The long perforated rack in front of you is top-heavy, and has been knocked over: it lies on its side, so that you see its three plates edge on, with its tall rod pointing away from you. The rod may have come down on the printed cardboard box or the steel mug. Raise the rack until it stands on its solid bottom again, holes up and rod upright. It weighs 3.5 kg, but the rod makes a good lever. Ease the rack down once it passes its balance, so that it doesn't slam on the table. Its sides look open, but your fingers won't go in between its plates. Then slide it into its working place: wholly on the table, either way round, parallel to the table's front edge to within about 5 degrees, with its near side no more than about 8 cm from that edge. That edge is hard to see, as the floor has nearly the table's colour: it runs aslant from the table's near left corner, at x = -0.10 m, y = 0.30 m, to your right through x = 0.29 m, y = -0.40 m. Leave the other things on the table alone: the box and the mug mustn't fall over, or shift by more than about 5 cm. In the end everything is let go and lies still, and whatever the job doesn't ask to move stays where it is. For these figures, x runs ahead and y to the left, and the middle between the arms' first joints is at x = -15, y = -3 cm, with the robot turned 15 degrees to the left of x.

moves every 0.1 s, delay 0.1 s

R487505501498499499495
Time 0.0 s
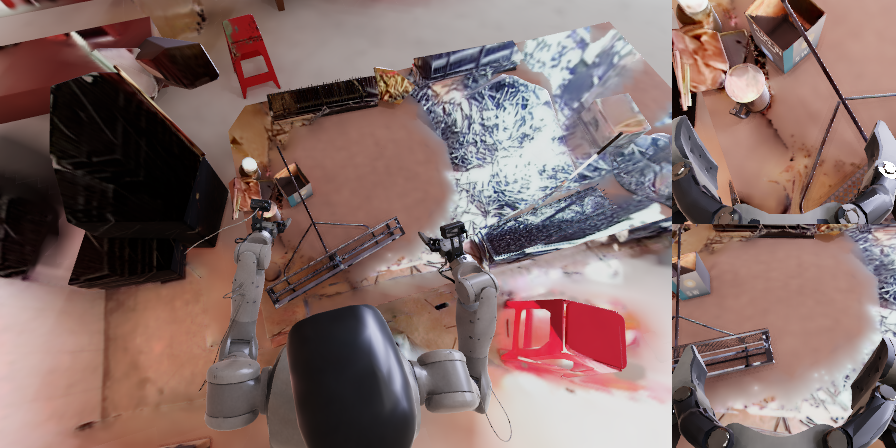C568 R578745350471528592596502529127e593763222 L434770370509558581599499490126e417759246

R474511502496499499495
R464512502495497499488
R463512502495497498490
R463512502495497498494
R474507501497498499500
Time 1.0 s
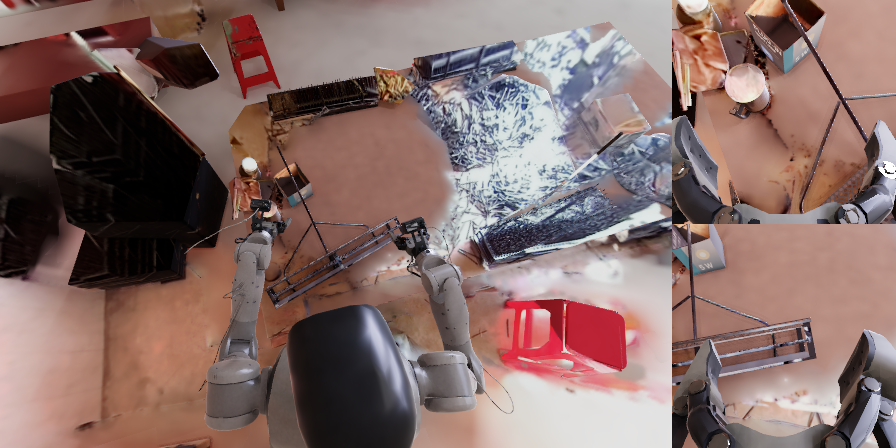C568 R551757352469543585594502533105e591766232 L434770370509558581599499490126e417759246

R470511502496498499491
R462514502495497498494
R475508502497498499500
R475507501496498500491
R471511502495498499491
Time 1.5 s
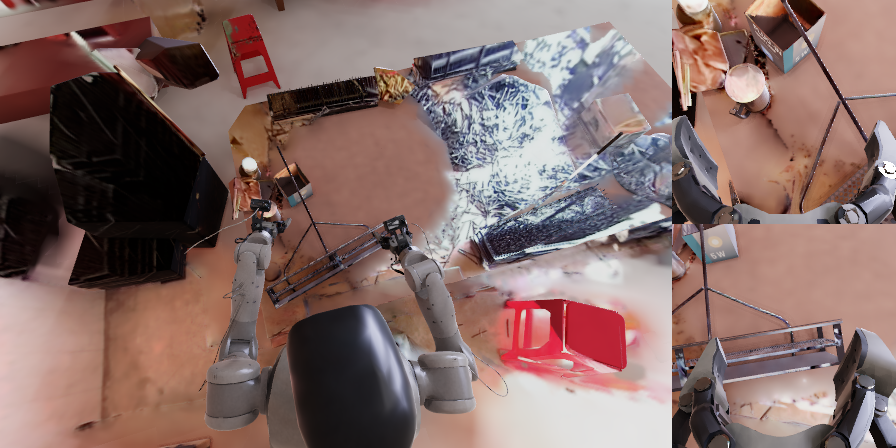C568 R538762353468550581594503535095e587767239 L434770370509558581599499490126e417759246

R463512502495497498494
R475508501497498499500
R475507501497498499491
R471511502495499498491
R463513502495497499494
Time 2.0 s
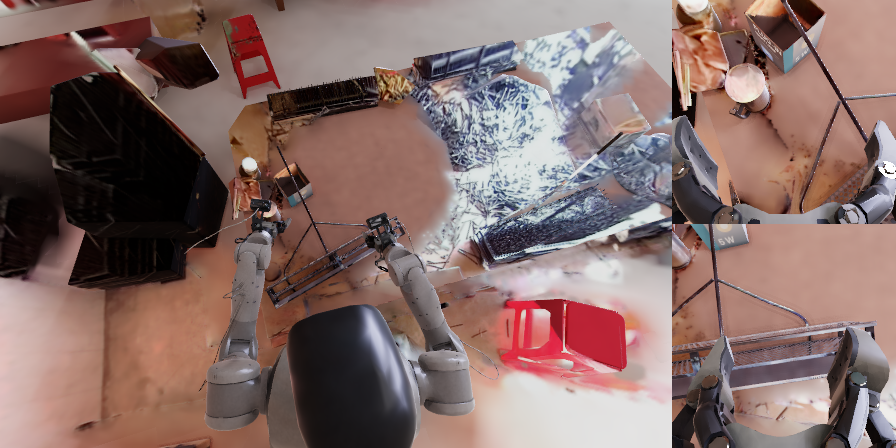C568 R525767355468557576593503537083e581768247 L434770370509558581599499490126e417759246

R475508502497498500500
R477509501496499499491
R471511502495498498491e486498518
R463512502495497498495e484497521
R477507502497498499500
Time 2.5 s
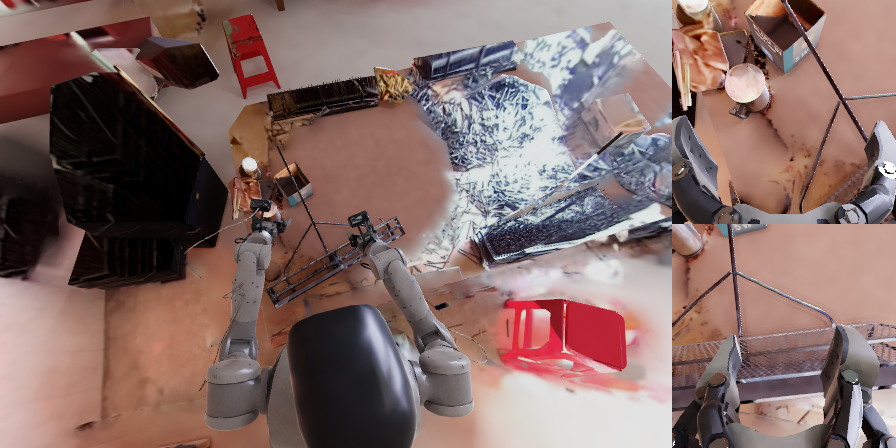C568 R511773356467564570592504539072e572768255 L434770370509558581599499490126e417759246

R476508501497498499491
R471512502496499498491
R463513501494498498494
R476508501496498499500
R478509502497498499491
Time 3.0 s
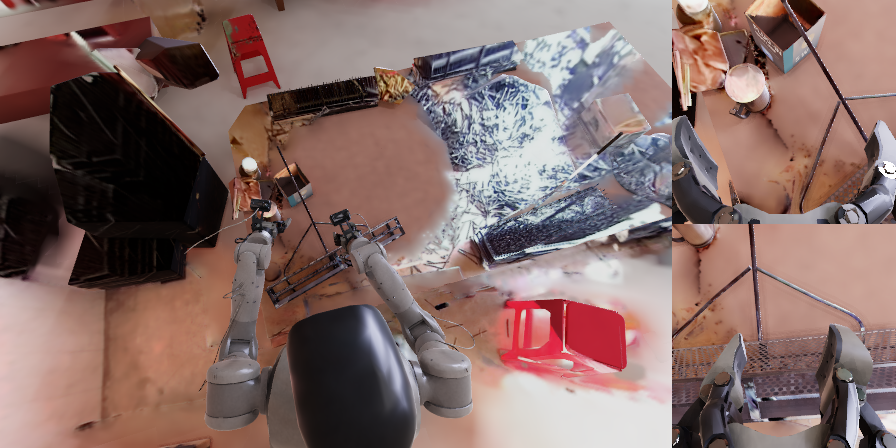C568 R497779357467570564591505541063e563767262 L434770370509558581599499490126e417759246

R473515503495498498491e486493515
R466518503494498498494e481491517
R473522506495498498492
R477527506495498498493
R482528505494498498495
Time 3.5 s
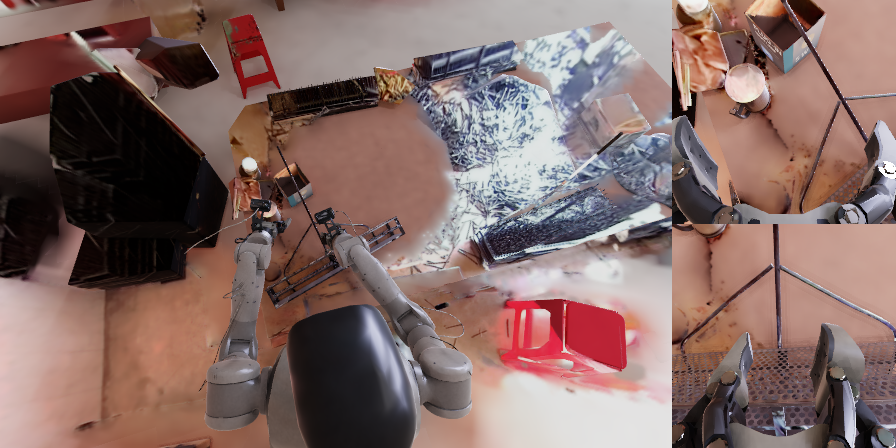C568 R484788359467576556590507544050e555764269 L434770370509558581599499490126e417759246

R485529505494498498494
R491530507495498498495
R493529506496498498500
R497517504
R497512502498500499495
